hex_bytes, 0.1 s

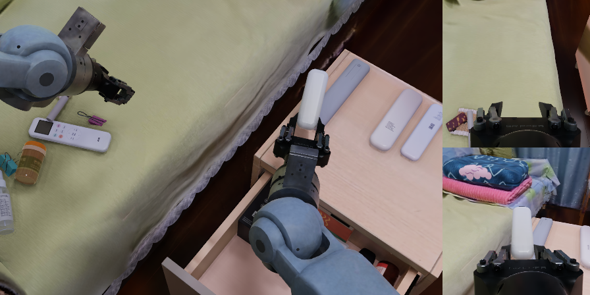R 156 845 548, 22 40 89, 97 1 -25, 37. L -185 813 605, 20 84 51, 78 17 -60, 61. Camera 958, 0 87 50, 100 0 0

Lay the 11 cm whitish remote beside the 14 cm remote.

81A8A080A7C37C982EFFF7B77E48097A87DB882676
